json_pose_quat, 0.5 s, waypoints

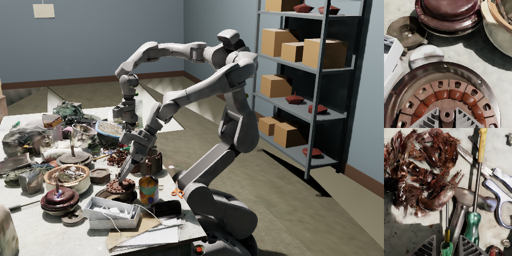R 347 -224 85, 8 3 -100, 36 -93 0, 21. L 530 228 110, 55 -10 -83, -18 -98 0, 14. Base. Camera 918 1633 859, -44 -83 -34, -89 46 0
{"right": {"position": [0.347, -0.224, 0.085], "rotation": [0.008, -0.982, -0.184, -0.044], "gripper": 0.021}, "left": {"position": [0.530, 0.228, 0.110], "rotation": [0.028, 0.953, -0.086, 0.290], "gripper": 0.014}, "base": [0.000, 0.000, 0.000]}

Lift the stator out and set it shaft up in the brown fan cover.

{"left": {"position": [0.533, 0.232, 0.112], "rotation": [0.021, 0.951, -0.086, 0.296], "gripper": 0.000}, "base": [0.000, 0.000, -0.001]}
